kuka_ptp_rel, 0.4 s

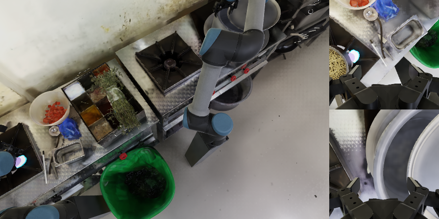R joints -224 -60 63 -93 -91 -29, 600 -870 278, 0 -1 -100, -26 -97 1, 85. L joints -204 -118 117 -90 -91 17, 326 470 320, 1 -2 -100, -66 -75 1, 85. Camera -156 -51 1214, 34 -18 -92, -47 -88 0

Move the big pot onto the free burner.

R: PTP_REL {A1 -0.10, A2 -0.07, A3 0.09, A4 -0.13, A5 0.04, A6 -0.09}
